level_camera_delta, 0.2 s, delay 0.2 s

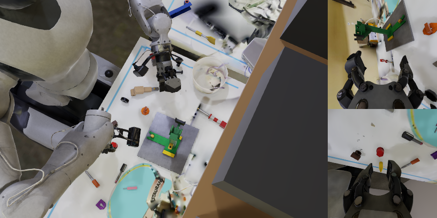R -207 1117 203, 0 100 0, -9 0 -100, 39. L 15 1050 386, 15 42 -90, -39 86 34, 100. Camera 1199, 0 96 29, 100 0 0

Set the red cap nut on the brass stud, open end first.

R503514500500510500499 L500500500500500500499
